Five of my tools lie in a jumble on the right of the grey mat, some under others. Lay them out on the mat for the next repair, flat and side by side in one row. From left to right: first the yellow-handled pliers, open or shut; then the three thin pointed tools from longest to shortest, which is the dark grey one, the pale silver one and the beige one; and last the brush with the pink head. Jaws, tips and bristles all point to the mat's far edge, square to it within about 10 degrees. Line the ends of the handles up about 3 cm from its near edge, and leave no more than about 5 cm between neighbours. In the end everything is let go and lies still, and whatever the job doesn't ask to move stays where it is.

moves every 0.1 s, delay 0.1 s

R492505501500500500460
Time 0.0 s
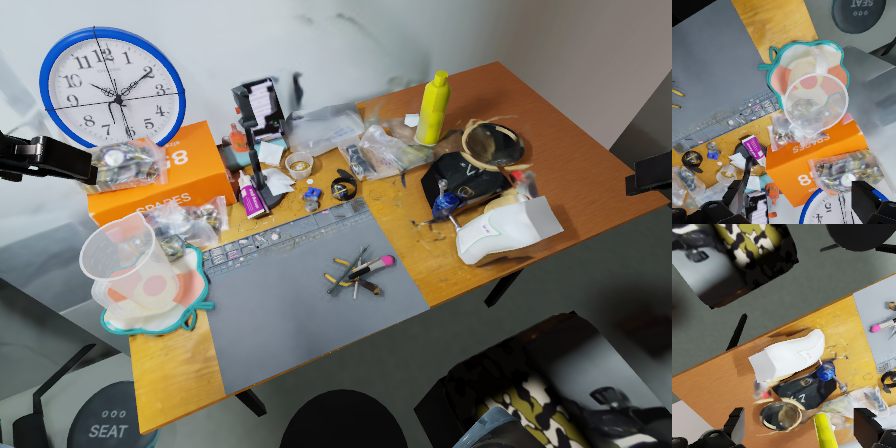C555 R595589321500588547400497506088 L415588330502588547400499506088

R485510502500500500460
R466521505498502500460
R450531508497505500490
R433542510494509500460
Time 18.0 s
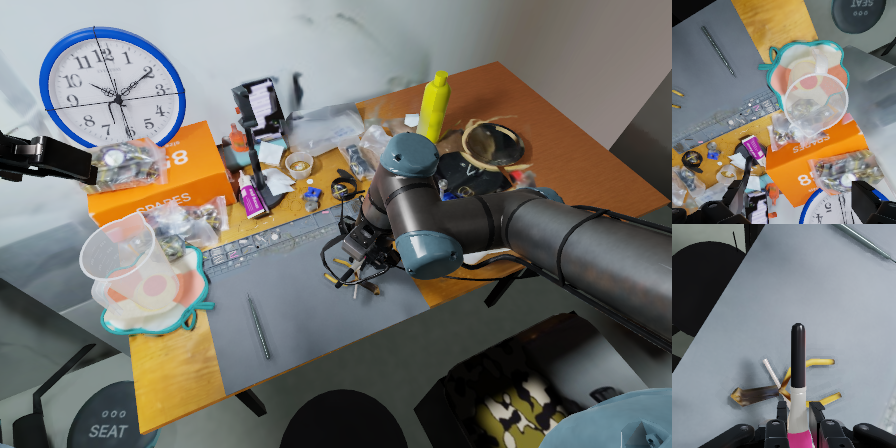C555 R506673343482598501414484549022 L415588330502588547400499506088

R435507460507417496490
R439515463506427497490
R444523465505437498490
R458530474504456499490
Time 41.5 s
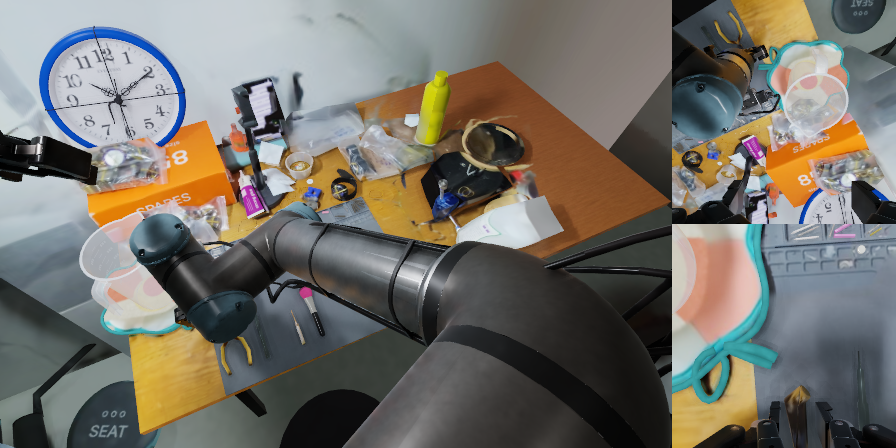C555 R442688320505600500595495531032 L415588330502588547400499506088

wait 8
R500491500
R500483500
R504463502
R508444505500502501500
R531445514500507501490
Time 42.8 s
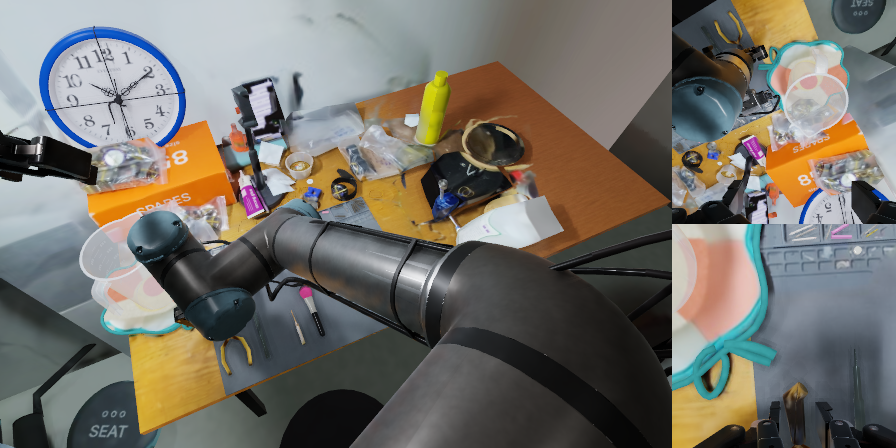C555 R443684319505600500595495531032 L415588330502588547400499506088

R552451523500512502490
R572466530500516502490
R585479535500519502490
R593488538501520502495
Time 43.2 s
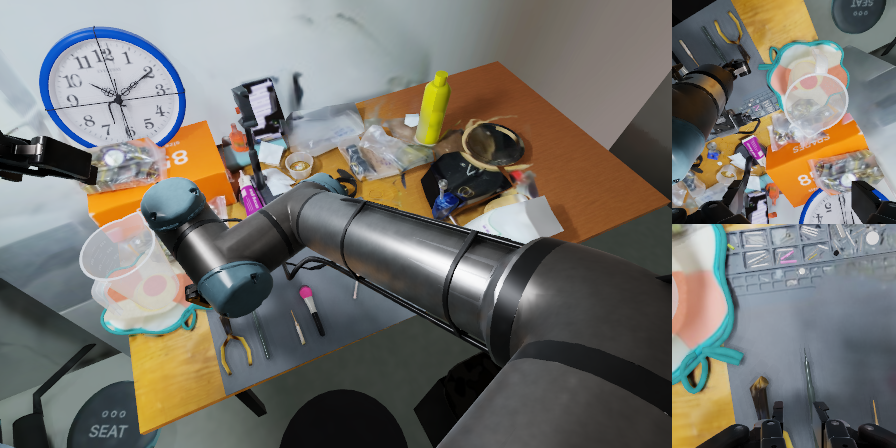C555 R456673325504600499598496522022 L415588330502588547400499506088

R596493540501521503500
R598496540501521503500
R598497540501521503500
R596498539501521502500
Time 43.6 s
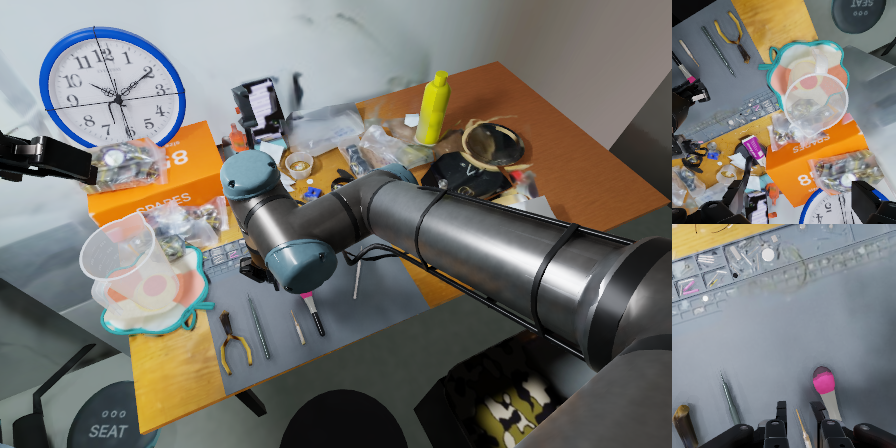C555 R479672335502600499600498505022 L415588330502588547400499506088

R593498538501520502500
R579498532501516501500
R567498527501512501500
R550499520501508501500
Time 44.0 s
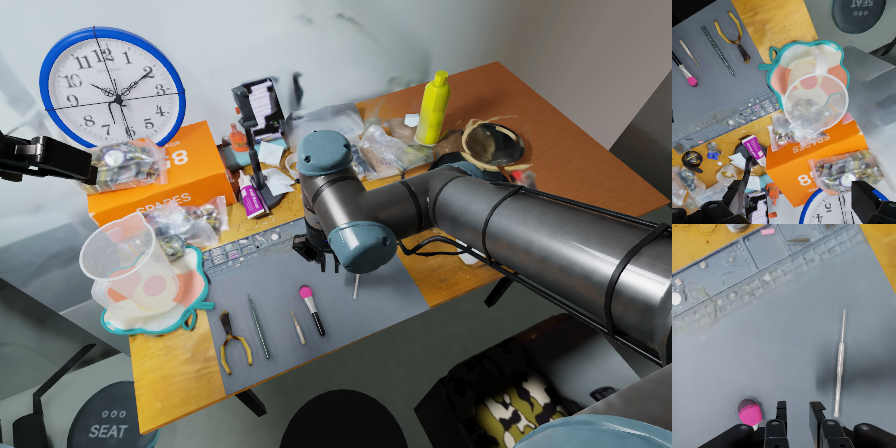C555 R500672344501600500599499489022 L415588330502588547400499506088

R538499515500505501500
R527499511
R519499508
R512498505
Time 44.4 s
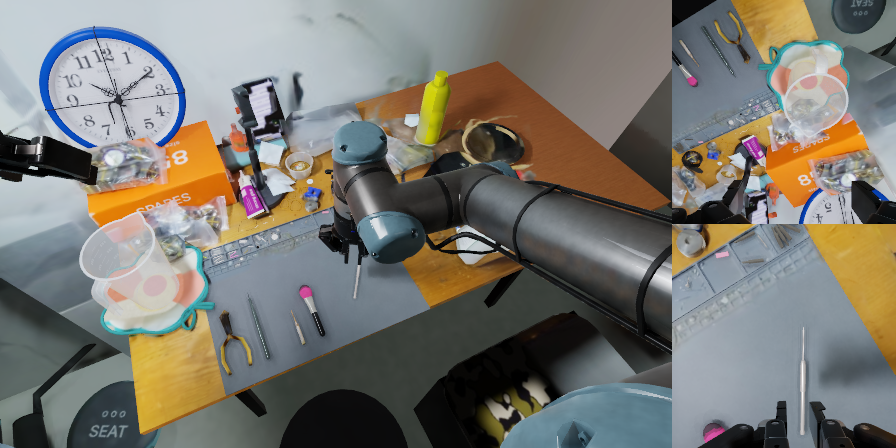C555 R508672347500600500599500485022 L415588330502588547400499506088

R507499503
R504499502
R502499501
hold
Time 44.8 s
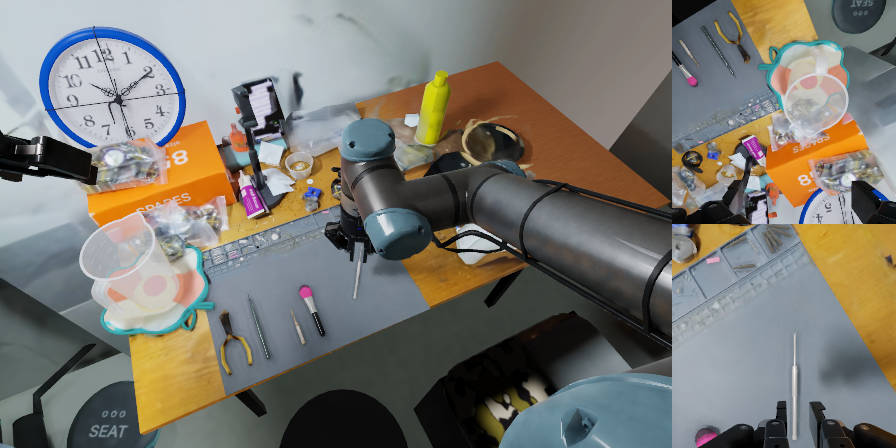C555 R510672348500600500599500485022 L415588330502588547400499506088

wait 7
R500509500
R500519500
R500533500
R500545499
R500545499
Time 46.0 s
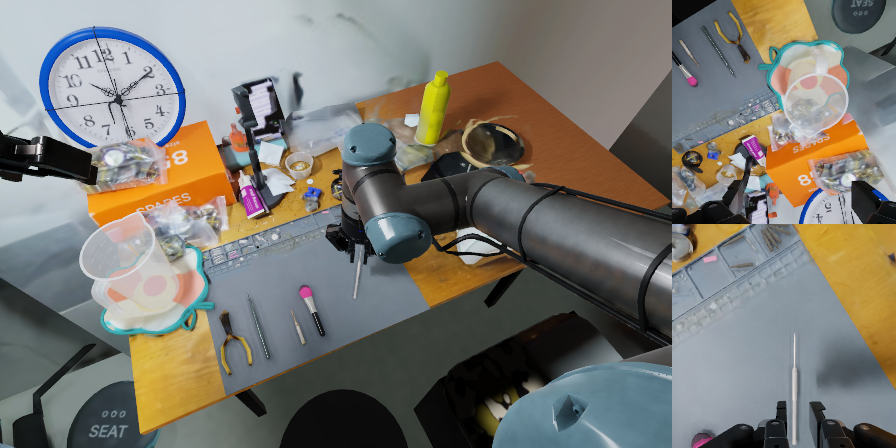C555 R510676348500600500599500485022 L415588330502588547400499506088

R500542499
R500534499
R500527499
R500520500
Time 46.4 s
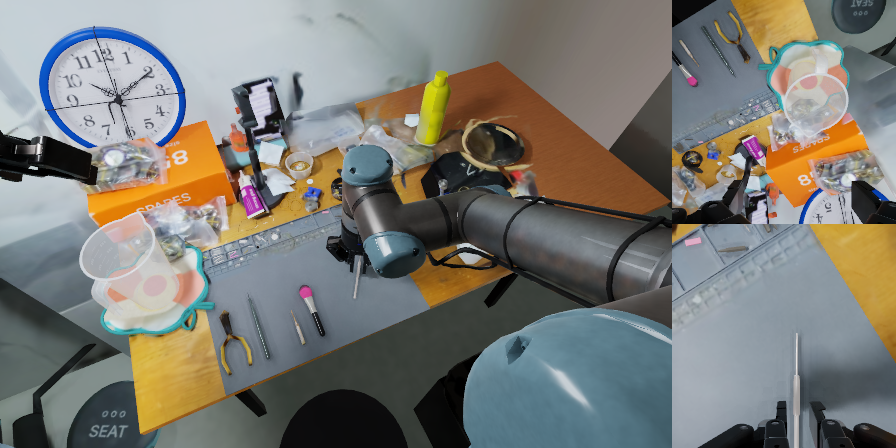C555 R510685348500600500599500485022 L415588330502588547400499506088

R500515500
R500510500
R500507500
R500504499500500500478
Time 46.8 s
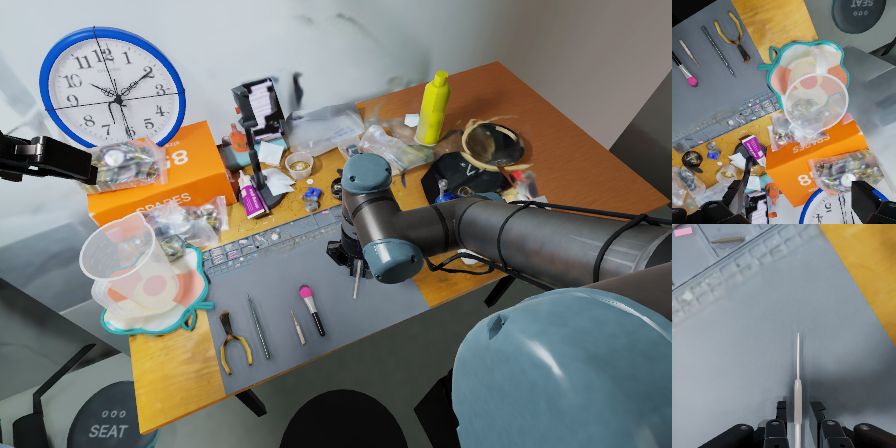C555 R510688348500600500599500485022 L415588330502588547400499506088

R500502499500500500478
R500501499500500500478
R500500500
R500499500500500500486
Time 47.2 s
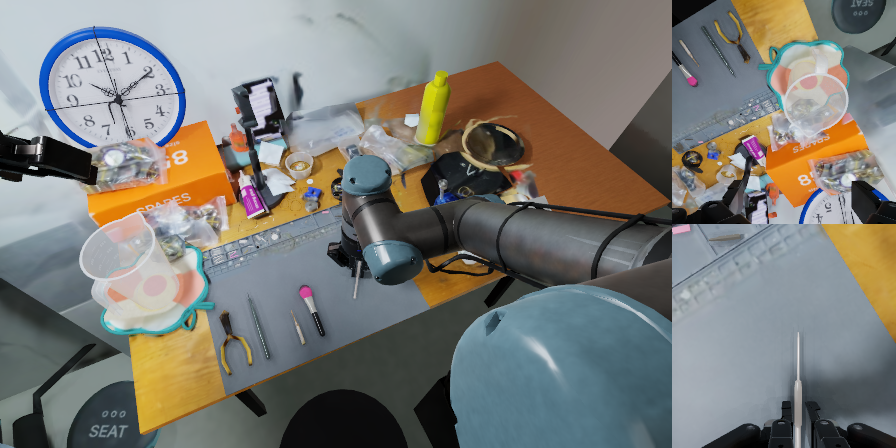C555 R510689348500600500599500485006 L415588330502588547400499506088

R500499500500500500494
R500495500500500500494
R500491500500500500494
R500482500
R500473501
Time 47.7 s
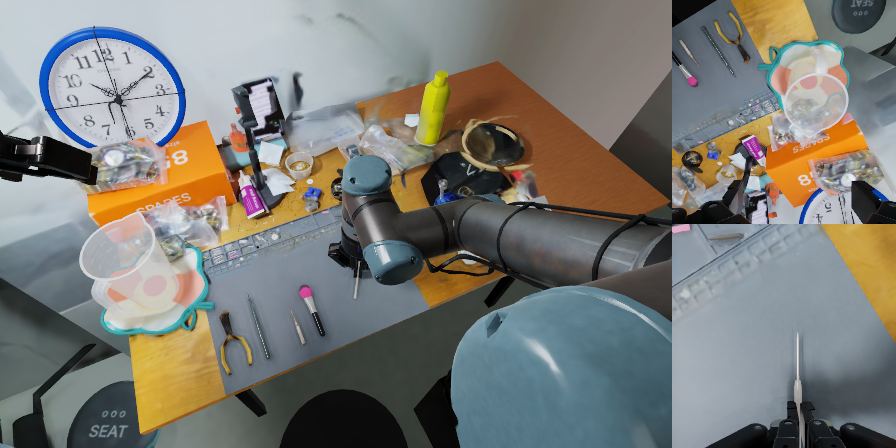C555 R510688347500600500599500485006 L415588330502588547400499506088

R500466501
R500462501
R500465500
R500469500
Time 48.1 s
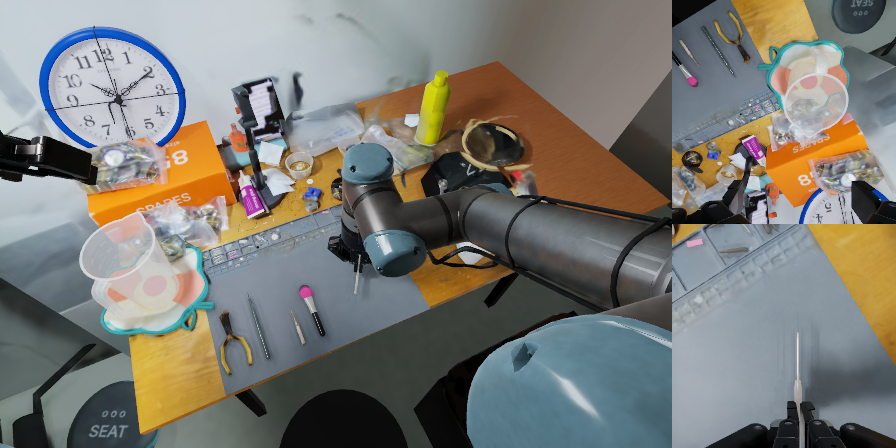C555 R510680348500600500599500485006 L415588330502588547400499506088

R500476500
R500481500
R500487501
R500491501
